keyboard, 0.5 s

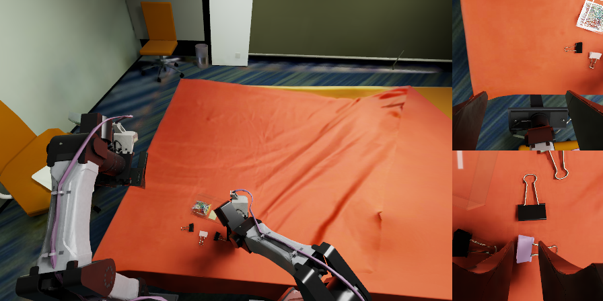R 46 788 324, 3 83 56, 100 -2 -2, 26. L -296 524 367, 3 89 46, 100 -1 -5, 87. Camera 823, 0 72 70, 100 -1 0

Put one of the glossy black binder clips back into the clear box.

R> d9 r45 w14 k17 q3 l1 z22
